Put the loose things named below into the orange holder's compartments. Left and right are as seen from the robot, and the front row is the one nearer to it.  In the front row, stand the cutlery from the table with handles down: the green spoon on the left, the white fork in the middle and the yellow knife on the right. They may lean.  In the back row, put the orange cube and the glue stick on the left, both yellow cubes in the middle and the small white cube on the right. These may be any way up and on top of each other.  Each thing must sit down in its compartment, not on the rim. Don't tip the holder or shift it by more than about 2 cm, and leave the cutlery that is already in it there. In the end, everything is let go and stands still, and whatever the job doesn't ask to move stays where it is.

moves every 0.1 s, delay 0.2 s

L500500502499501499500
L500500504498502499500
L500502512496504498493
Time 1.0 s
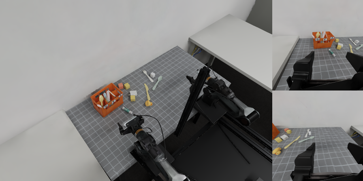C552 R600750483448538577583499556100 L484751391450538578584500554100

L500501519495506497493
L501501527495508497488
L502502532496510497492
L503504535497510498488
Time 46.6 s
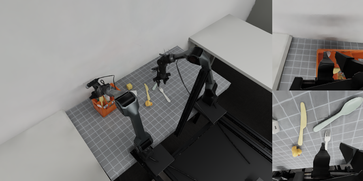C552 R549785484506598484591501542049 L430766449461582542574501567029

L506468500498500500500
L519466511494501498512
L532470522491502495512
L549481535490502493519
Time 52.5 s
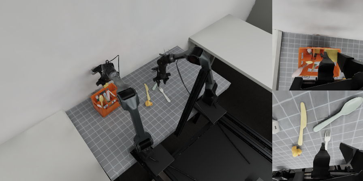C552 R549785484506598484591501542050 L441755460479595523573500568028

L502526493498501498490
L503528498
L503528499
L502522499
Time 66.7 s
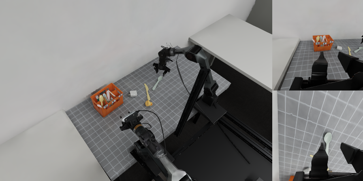C552 R550785512499600499585500448055 L482741392450538578584500554046

R501528501
R502532501500500499500
R502527500
R502522500
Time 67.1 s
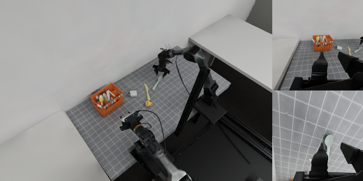C552 R550793512500600498585499447055 L482741392450538578584500554046

R501514500
R501510500
R501506500
R501504499
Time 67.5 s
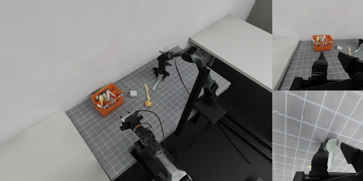C552 R550798513500600498585499447055 L482741392450538578584500554046

R502503499501499500460
R502503499501499500460
R501503499501499500460
R501502499501499500470
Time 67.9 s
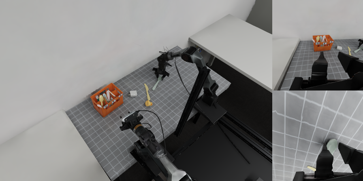C552 R550798513500600498585499447032 L482741392450538578584500554046

R501496499501499500470
R501491499501499500470
R492478494502494501490
R482466489503489503490
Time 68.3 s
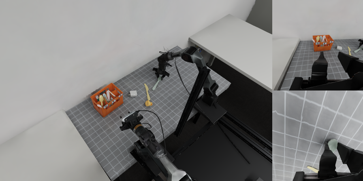C552 R551798513500600499585499447032 L482741392450538578584500554046

R465458477505478506490
R452456466508469508490
R442455459511462511490
R438454455512459512490
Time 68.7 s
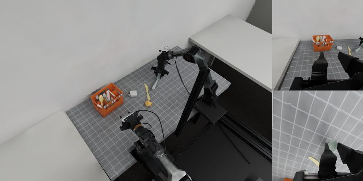C552 R543788507495600503593506463032 L482741392450538578584500554046

R438454454514457514490
R439453453515457516490
R439451452516457517490
R440450451517458518490
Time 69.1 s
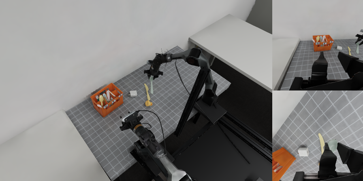C552 R525776492480597510598519510032 L482741392450538578584500554046

R441448449518459519490
R441447449519460521490
R442445448520461522490
R442444448520463523490
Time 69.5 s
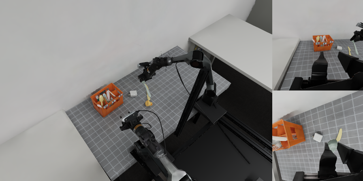C552 R507764476458590512578529555032 L482741392450538578584500554046

R442442447521465525490
R442441447521467526490
R442442447522469528490
R443444446522470528490
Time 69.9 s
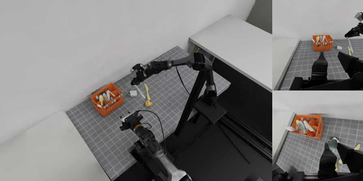C552 R489749459434575507542529586032 L482741392450538578584500554046

R442447446523473530490
R441448446523474532490
R440451446522477535490
R440453447523478538490
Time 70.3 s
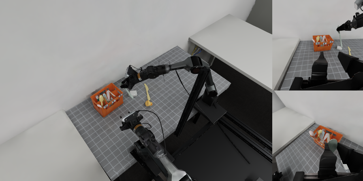C552 R470736443414551498506513599032 L482741392450538578584500554046

R446462451520482538490
R452469456518484538490
R467477467514489530490
R480481477508492523490
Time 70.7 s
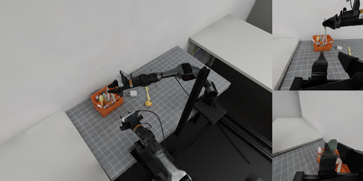C552 R451728428403518485482487598032 L482741392450538578584500554046

R491483487505496514490
R497481492502498509490
R500481495501499506490
R501482496500499505490
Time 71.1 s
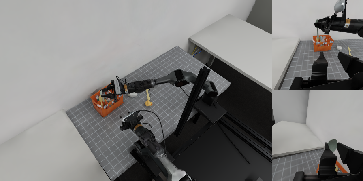C552 R445729423402505480479477595032 L482741392450538578584500554046

R501483496500499505490
R501483496499499505490
R500485496500499504490
R500489497
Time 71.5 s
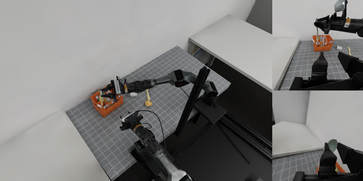C552 R445727423402502479479476595032 L482741392450538578584500554046

R501494499
hold
hold
hold
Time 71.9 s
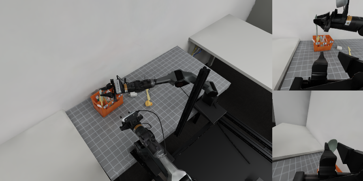C552 R445724422402500479479476595032 L482741392450538578584500554046

hold
R500506501
R499511503
R498521505
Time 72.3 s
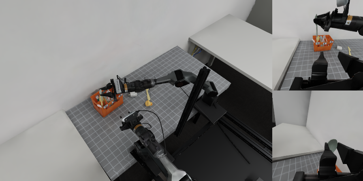C552 R445724422402500478479476595032 L482741392450538578584500554046

R497531508
R496542510
R495548514
R495549516
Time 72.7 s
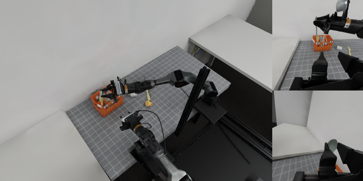C552 R445729421403498477478474594032 L482741392450538578584500554046

R495546516
R496543516
R496541515
R497538514
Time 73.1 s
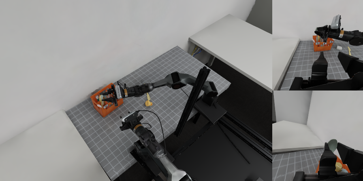C552 R444743424403499477478475594032 L482741392450538578584500554046

R497535513
R497526511
R497518510
R497508508
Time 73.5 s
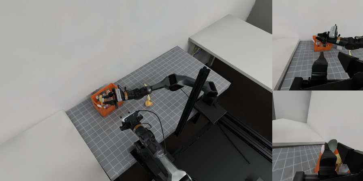C552 R444755427403501477477475594032 L482741392450538578584500554046

R498502507
R498500506
R498500506
R498501506
